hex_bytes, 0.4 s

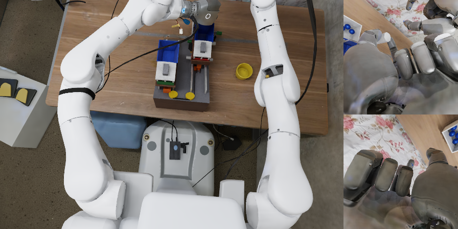R 225 762 691, 27 96 11, -3 12 -99, 31, tips -62 -140 236, -59 -181 237, -29 -143 139, -8 -144 134, 11 -149 126. L 145 766 601, 16 50 85, 99 -10 -12, 14, tips -60 155 218, -60 178 220, -33 153 124, -12 156 120, 8 161 112. Camera 1037, 0 98 20, 100 0 0

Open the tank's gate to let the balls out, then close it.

800800800800800800A408008008008008008008008008008008008008008008007B37F9830800800800FFF800800800800800800800800800800800800800800800
